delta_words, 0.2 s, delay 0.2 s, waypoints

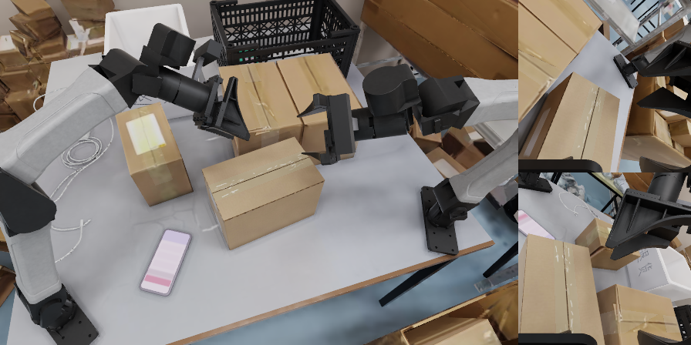R 95 470 435, -87 44 21, -13 -63 77, 74. L -49 472 433, 83 55 8, 48 -63 -61, 74. Camera 766, 0 81 58, 100 0 0

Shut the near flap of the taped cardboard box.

done
